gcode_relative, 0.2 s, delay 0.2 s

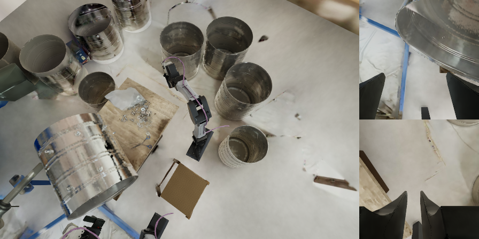R 349 -557 108, 49 -34 -80, -58 -82 0, 18. L 275 352 305, 83 -2 -56, -2 -100 0, 87. Camera -9 -16 1324, 14 -27 -95, -88 -48 0

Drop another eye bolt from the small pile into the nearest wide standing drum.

T1 G91 G1 X29.3 Y53.0 Z-3.6 A-0.1 B0.0 C7.2 S17.7
